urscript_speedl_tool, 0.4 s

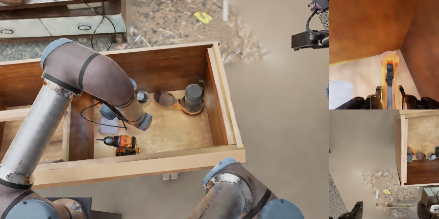R 334 483 368, 1 87 49, -100 1 -1, 88. L -313 1252 576, -44 89 13, 18 -5 98, 30. Camera 1312, -2 92 40, 100 2 0

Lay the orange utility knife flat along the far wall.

speedl(in_tool([0.000, 0.000, 0.000, 0.00, 0.00, 0.00]), a=5) # right
rq_move(0) # right
speedl(in_tool([0.004, 0.011, 0.047, -0.04, 0.00, 0.06]), a=5) # left
rq_move(255) # left
